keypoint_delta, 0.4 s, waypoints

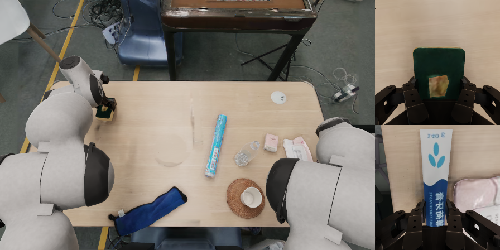R 591 868 190, 0 100 0, -100 0 2, 29. L -390 847 460, -1 100 2, 100 1 -8, 56. Camera 891, 0 91 40, 100 0 0

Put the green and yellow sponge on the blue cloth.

R470449520482500500519500497 L554474422490500481516502507
